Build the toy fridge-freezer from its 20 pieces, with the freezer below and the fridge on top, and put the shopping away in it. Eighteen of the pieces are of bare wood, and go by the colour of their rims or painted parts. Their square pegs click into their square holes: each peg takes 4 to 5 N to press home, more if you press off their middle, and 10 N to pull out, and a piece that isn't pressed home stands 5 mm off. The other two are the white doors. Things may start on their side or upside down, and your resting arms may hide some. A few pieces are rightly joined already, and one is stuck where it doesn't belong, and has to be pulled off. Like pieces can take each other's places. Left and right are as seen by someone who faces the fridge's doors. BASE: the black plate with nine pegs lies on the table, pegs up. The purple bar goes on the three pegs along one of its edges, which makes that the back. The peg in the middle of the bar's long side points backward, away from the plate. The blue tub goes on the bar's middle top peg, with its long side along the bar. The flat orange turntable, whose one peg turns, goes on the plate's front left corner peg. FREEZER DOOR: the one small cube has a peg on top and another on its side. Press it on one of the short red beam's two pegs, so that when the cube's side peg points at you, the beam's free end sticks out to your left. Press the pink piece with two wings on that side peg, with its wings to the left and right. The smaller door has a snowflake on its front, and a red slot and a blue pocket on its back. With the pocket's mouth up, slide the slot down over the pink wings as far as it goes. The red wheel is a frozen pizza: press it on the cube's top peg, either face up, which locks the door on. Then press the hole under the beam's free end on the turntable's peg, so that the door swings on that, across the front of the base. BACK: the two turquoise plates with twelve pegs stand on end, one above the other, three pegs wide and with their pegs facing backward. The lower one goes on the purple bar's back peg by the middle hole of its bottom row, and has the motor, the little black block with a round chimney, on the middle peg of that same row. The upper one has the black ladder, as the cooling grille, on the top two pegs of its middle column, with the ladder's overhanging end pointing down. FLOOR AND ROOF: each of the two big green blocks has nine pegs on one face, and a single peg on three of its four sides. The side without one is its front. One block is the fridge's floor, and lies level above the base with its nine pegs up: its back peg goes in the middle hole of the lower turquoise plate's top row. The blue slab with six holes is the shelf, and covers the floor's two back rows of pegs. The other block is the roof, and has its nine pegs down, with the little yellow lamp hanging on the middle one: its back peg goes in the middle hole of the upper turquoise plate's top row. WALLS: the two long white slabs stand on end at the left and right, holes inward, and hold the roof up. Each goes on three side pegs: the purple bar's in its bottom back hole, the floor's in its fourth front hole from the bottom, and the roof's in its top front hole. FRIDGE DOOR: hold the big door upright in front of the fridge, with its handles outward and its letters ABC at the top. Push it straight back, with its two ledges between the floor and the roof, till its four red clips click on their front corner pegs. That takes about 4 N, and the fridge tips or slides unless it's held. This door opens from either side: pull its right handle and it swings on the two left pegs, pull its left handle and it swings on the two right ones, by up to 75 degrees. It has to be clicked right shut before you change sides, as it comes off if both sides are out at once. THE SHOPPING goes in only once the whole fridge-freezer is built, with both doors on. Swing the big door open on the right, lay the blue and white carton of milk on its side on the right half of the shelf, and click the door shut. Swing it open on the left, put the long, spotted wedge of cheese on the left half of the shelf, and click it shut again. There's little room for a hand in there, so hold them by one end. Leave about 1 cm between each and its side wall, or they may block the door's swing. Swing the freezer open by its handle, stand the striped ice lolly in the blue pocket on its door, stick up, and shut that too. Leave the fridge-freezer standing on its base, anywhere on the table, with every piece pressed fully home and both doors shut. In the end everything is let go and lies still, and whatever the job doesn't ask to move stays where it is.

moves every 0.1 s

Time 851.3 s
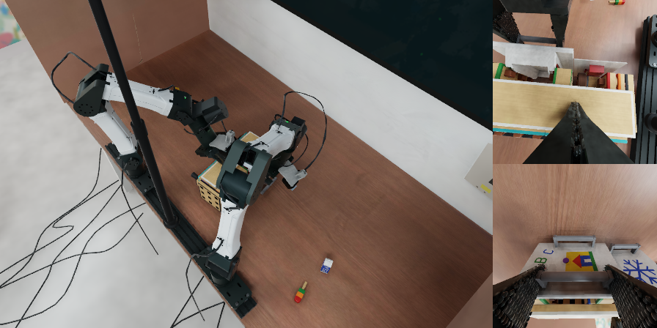C554 R518746417480597514438498422085 L482734420547582466443499418000

R497500500 L485527507503497510500
R497500500 L486527507503497510500
R497500501 L485527508503497511500
R497500500 L485527508503497511500
R497500500 L485527507503497510500
R497500500 L486527507503497510500
R497500500 L485527507503497511500
R497500500 L485527508503497511500
R497500500 L485527508503497510500
R497500500 L486527507503497510500
R497500500 L485527507503497510500
L485527507503497510500
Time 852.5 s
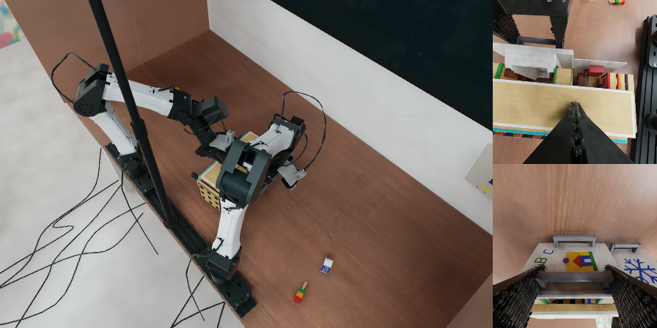C554 R517746418480597514437498422085 L482734420547582466443499418000

L485527508503497511500
L485527508503497511500
R500500500 L485529505503498511500
L485531502503499512500
R500499504502500500490 L484533502503499513500
R500497507503501500490 L483533502502499513500
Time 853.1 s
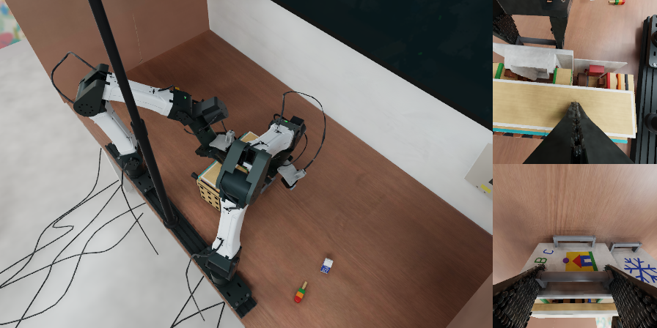C554 R517746418480597515438499422085 L482734420547582466443499418000

R498499506 L483531502503499512500
R497501505501500500490 L483531502503499512500
R490497508503499503490 L483531502503499512500
R484492511505498506490 L483531502503499512500
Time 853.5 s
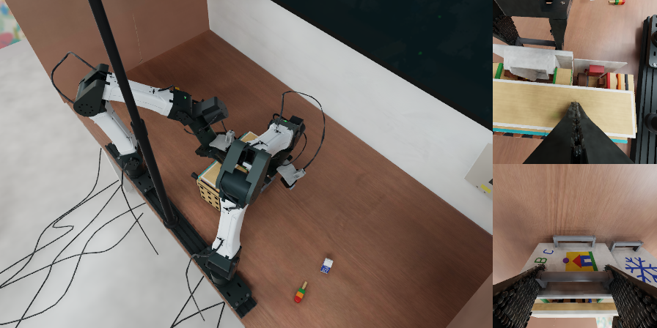C554 R516746419479597515437499422085 L482734420547582466443499418000

R479491512506497508490 L483531502503499512500
R477490511506496509490 L483531502503499512500
R477496509504496508490 L483531502503499512500
R478502507502496507490 L483531502503499512500
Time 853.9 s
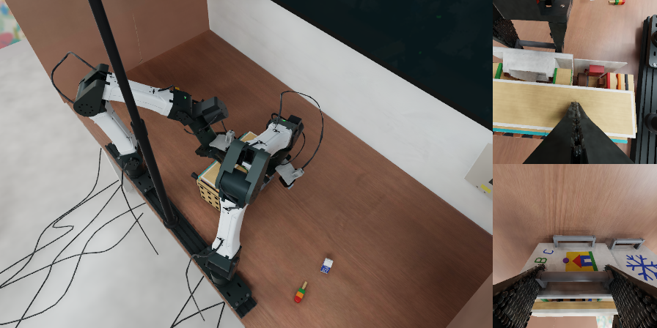C554 R515746420479597515437499422085 L482734420547582466443499418000

R478494515507496508490 L483531502503499512500
R481485521511497510490 L483531502503499512500
R479487516509496510490 L483531502503499512500
R475490513507495511490 L483531502503499512500
